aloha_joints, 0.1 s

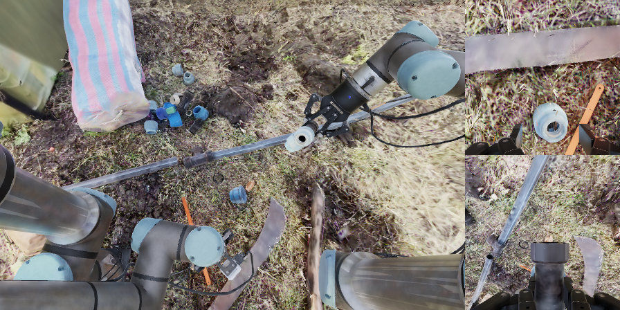R joints 81 -89 112 -87 -61 -156, 399 -199 293, -29 54 -79, -68 -70 -23, 34. L joints -9 -81 148 -157 -90 -146, 85 60 65, 1 0 -100, -74 68 -1, 70. Camera 53 3 872, 42 2 -91, 3 -100 0
[-0.152, -1.408, 2.578, -2.744, -1.563, -2.548, 0.80, 1.407, -1.551, 1.950, -1.527, -1.061, -2.725, 0.39]

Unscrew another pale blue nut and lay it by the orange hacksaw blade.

[-0.132, -1.410, 2.544, -2.765, -1.516, -2.518, 0.80, 1.406, -1.551, 1.951, -1.527, -1.060, -2.725, 0.00]
